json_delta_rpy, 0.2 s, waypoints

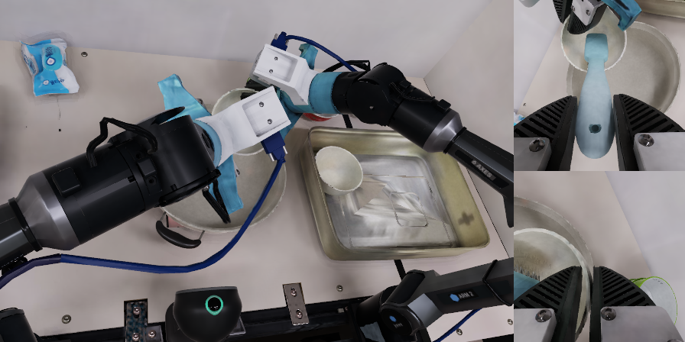R 356 -55 213, 59 38 -72, 80 -40 45, 9. L 212 48 275, 57 -39 -72, -80 -45 -40, 30. Camera -107 193 734, 48 -35 -80, -18 -94 30

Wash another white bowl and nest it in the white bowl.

{"right": {"position": {"x": -0.1, "y": 0.0, "z": -0.1}, "rotation": {"roll": 0.0, "pitch": -0.1, "yaw": -0.1}, "grip": 0.00}, "left": {"position": {"x": 2.2, "y": 1.2, "z": 0.0}, "rotation": {"roll": 0.2, "pitch": -0.4, "yaw": 0.3}, "grip": 0.00}}
